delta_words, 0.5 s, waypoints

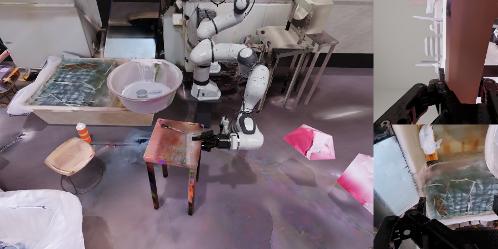R -190 656 1887, -49 87 4, -14 -4 -99, 88. L 44 854 758, -100 -5 -5, -5 100 0, 38. Camera 1371, 1 70 72, 100 -1 0

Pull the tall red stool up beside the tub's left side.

L left 135 away 124 tipaway 0 close 38
